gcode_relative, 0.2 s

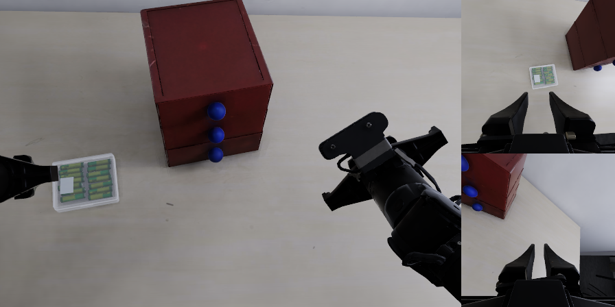R 293 -234 215, 75 -5 -66, 39 -77 50, 16. L 242 257 176, 44 -7 -89, 9 -99 12, 39. Camera 14 -19 722, 46 -3 -89, 3 -100 5

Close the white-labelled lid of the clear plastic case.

T1 G91 G1 X0.0 Y0.0 Z0.0 A0.0 B0.0 C0.0 S15.7
T2 G91 G1 X-0.1 Y0.3 Z-0.3 A0.1 B0.0 C0.1 S40.0
